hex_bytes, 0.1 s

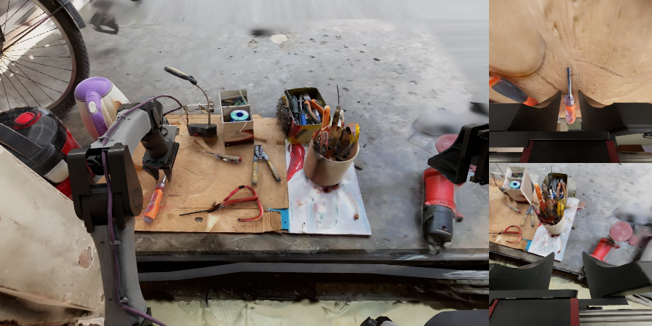R 380 405 308, -23 51 83, 97 3 24, 59. L -269 681 458, 0 100 9, 99 1 -13, 36. Camera 700, -2 80 59, 100 2 0

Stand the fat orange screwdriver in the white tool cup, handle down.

8008008008008008004F17EF802824800800800961
